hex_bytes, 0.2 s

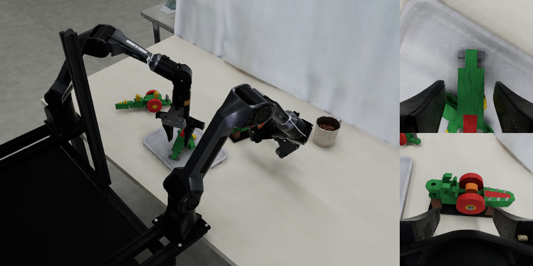R 208 891 1004, -35 56 75, 87 -11 48, 83. L -70 904 956, -8 97 -22, -93 1 37, 52. Camera 967, 0 68 74, 100 0 0

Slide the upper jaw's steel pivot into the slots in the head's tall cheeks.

80080080080080080029280180383C8008008007A5
